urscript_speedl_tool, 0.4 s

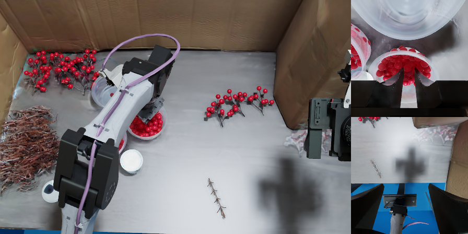R 299 575 202, 3 88 48, 100 -2 -3, 87. L -69 845 375, -26 95 18, 62 2 79, 20. Camera 883, 2 91 41, 100 -2 0

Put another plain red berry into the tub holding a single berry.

speedl(in_tool([0.000, 0.000, 0.000, 0.00, 0.00, 0.00]), a=5) # right
rq_move(0) # right
speedl(in_tool([0.001, -0.001, 0.000, 0.01, -0.01, 0.00]), a=5) # left
rq_move(197) # left
